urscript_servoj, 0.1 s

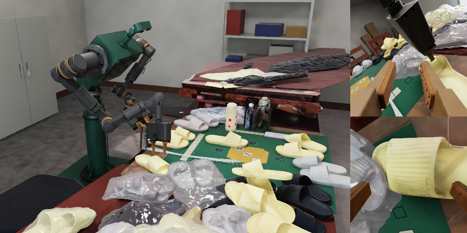R joints 164 -115 63 81 -27 -120 -44, 401 -269 104, 11 -29 -95, -91 36 -21, 72. L joints -102 -106 160 -98 -76 -23 140, 269 -128 179, 77 -63 -2, -58 -69 -44, 22. Camera 1007 -1675 853, -32 88 -34, 94 35 0
servoj([2.8657, -1.9996, 1.0953, 1.4193, -0.4685, -2.0926, -0.7680]) # right
rq_move(1) # right
servoj([-1.7828, -1.8462, 2.7980, -1.7114, -1.3190, -0.3932, 2.4444]) # left
rq_move(176) # left

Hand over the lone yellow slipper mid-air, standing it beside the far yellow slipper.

servoj([2.8588, -1.9910, 1.0949, 1.3881, -0.4687, -2.0663, -0.7591]) # right
rq_move(0) # right
rq_move(177) # left
